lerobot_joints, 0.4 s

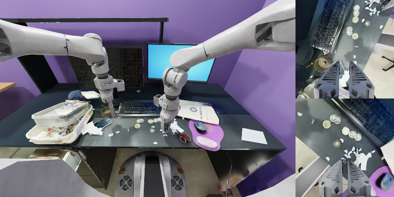R joints 25 -24 -128 -97 140 -53 -29, 182 -79 54, 1 1 -100, 69 -73 1, 19. L joints -20 49 113 -101 -44 67 -51, 259 242 117, 1 -1 -100, -93 -38 0, 40. Base. Camera -232 25 579, 81 0 -59, 0 -100 0
{"right_j1.pos": 24.6, "right_j2.pos": -23.9, "right_j3.pos": -128.4, "right_j4.pos": -97.2, "right_j5.pos": 139.6, "right_j6.pos": -52.9, "right_j7.pos": -28.8, "right_grip.pos": 15, "left_j1.pos": -19.9, "left_j2.pos": 48.8, "left_j3.pos": 113.0, "left_j4.pos": -101.1, "left_j5.pos": -43.6, "left_j6.pos": 67.0, "left_j7.pos": -51.1, "left_grip.pos": 33, "forward.pos": 0.0, "left.pos": 0.0, "turn_left.pos": 0.0}

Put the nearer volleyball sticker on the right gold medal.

{"right_j1.pos": 18.2, "right_j2.pos": -14.3, "right_j3.pos": -118.9, "right_j4.pos": -82.0, "right_j5.pos": 103.0, "right_j6.pos": -66.4, "right_j7.pos": 2.5, "right_grip.pos": 14, "left_j1.pos": -19.9, "left_j2.pos": 48.8, "left_j3.pos": 113.0, "left_j4.pos": -101.1, "left_j5.pos": -43.6, "left_j6.pos": 67.0, "left_j7.pos": -51.1, "left_grip.pos": 33, "forward.pos": -0.2, "left.pos": 0.2, "turn_left.pos": 0.0}
